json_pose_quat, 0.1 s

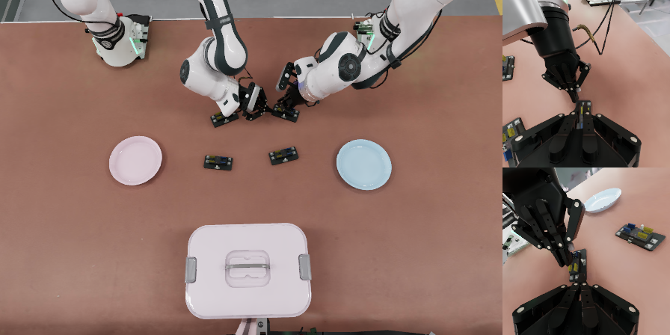R 278 65 31, -3 74 -67, 86 -32 -39, 0. L 272 105 72, -25 -44 -86, -93 36 9, 10. Camera 869 28 1034, -35 -3 -94, -1 100 -2
{"right": {"position": [0.278, 0.065, 0.031], "rotation": [0.357, -0.789, -0.461, -0.192], "gripper": 0.000}, "left": {"position": [0.272, 0.105, 0.072], "rotation": [0.236, 0.556, -0.789, 0.112], "gripper": 0.010}}

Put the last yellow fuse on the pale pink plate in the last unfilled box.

{"right": {"position": [0.272, 0.059, 0.053], "rotation": [0.371, -0.789, -0.454, -0.184]}, "left": {"position": [0.275, 0.124, 0.077], "rotation": [0.224, 0.565, -0.788, 0.103], "gripper": 0.009}}
